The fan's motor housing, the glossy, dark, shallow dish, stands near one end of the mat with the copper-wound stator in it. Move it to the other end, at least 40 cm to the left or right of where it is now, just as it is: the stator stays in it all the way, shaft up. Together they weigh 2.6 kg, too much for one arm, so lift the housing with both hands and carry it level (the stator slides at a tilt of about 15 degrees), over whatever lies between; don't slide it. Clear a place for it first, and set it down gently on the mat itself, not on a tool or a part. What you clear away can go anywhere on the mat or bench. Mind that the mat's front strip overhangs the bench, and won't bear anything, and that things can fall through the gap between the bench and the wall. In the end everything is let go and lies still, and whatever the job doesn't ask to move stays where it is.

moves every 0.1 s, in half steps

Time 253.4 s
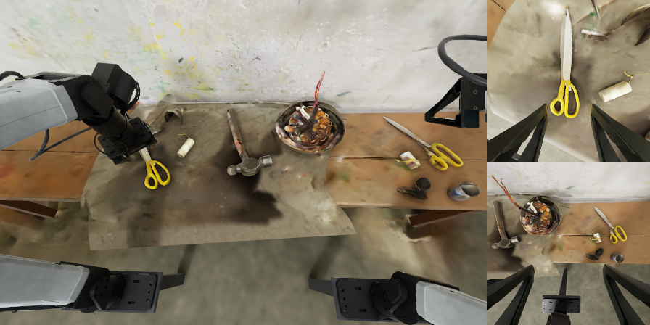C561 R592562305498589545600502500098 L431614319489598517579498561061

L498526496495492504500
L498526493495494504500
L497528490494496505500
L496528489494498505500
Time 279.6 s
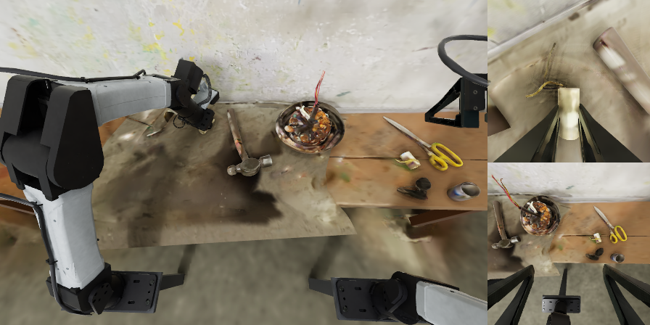C561 R592562305498589545600502500098 L470633359518592535589500455027

L500510497
L498510496
R498510506499500504460 L498510496499500502522
R497518513497502508460 L498510496499500502522
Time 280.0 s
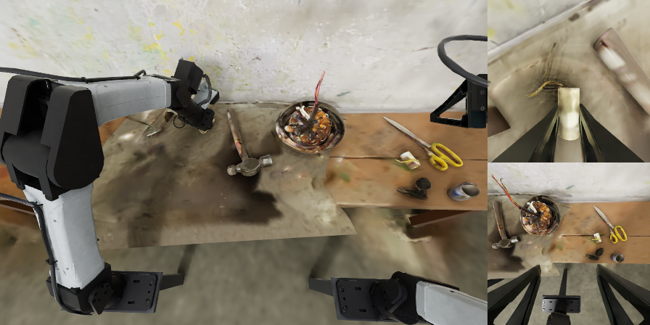C561 R592562304498589545600502500070 L470634359518592535589500455037

R494542528494502518461 L496498492499500502519
R490562545492502527481 L496478492
R491556544493504525490 L496478489
R491556551495504526500 L490454480
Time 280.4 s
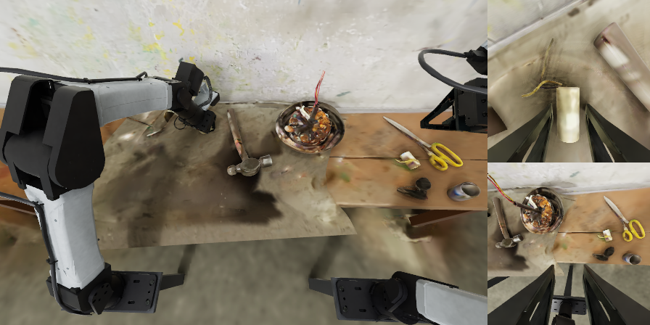C561 R591572309490592538599512499041 L470634359518592535589500455047

R488552554498504529500 L488430470
R487558556495506532500 L484412465
R487568559493506535500 L495392468501500496500
R486568560495506536500 L506380472503498492500
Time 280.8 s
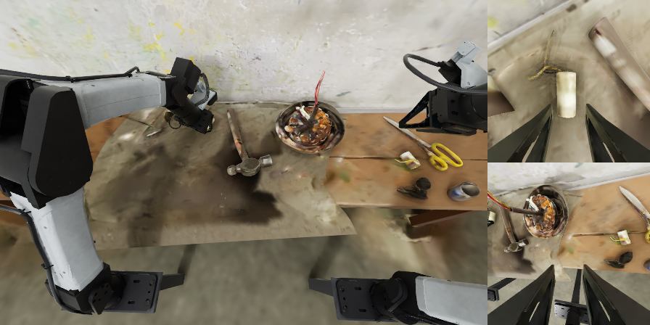C561 R589582316478592533597525495041 L468629354517593532589500455047

R486564557496506535500 L514382473503498490500
R486564557496506535500 L539402479499496482500
R483566558495506536500 L561416489498494470500
R484564556495506536500 L572428495496492466500
